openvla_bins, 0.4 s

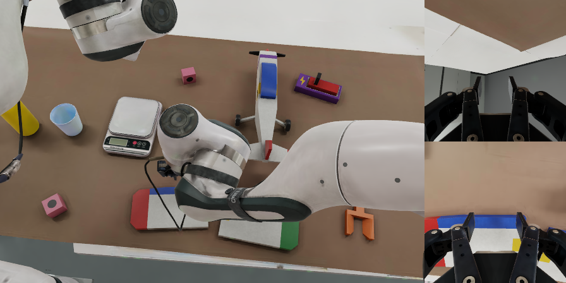R -70 95 856, -4 38 92, 100 -1 5, 60. L -260 -313 800, -50 -28 82, -80 52 -31, 41. Camera 856, 2 -49 -87

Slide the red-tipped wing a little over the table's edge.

116 140 153 128 128 126 174 128 128 128 128 128 128 116
